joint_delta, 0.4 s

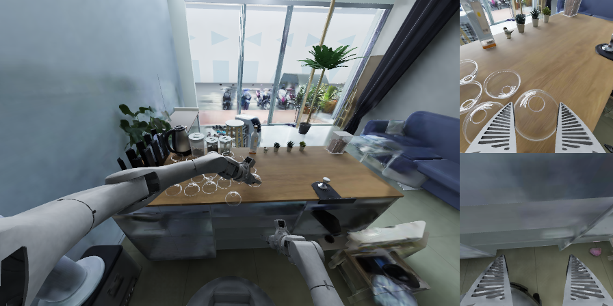R joints -68 1 0 -102 0 -54 -1, 436 -232 -193, 50 -1 -87, -2 -100 0, 119. L joints -6 23 74 -84 -73 41 20, 653 -124 68, 52 -47 -71, -67 -74 0, 85. Base. Camera 50 23 657, 84 1 -55, 2 -100 1

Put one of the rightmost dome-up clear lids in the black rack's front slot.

L463608445378424577515501 B500500500
